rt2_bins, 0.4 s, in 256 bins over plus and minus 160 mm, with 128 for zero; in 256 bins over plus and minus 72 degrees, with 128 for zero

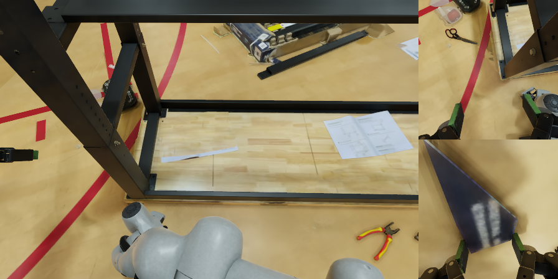R 178 215 12, -29 -15 -94, 44 -90 1, 67. L 351 500 588, 48 -2 -88, -2 -100 1, 88. Camera 76 -5 1118, 53 2 -85, 2 -100 -1

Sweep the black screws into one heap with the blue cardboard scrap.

0 128 128 128 128 128 128 0 128 128 128 128 128 128 0
